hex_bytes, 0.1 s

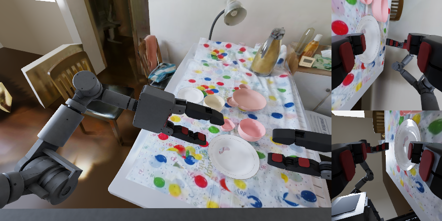R 370 473 287, -86 29 43, 26 96 -12, 106. L 168 477 369, 95 29 -15, 29 -96 -4, 106. Base. Head 0 45. Camera 604, 0 71 70, 100 0 0

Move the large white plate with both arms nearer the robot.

82182E8117E282E8250008137CD8108067FF7F3000800800800800800
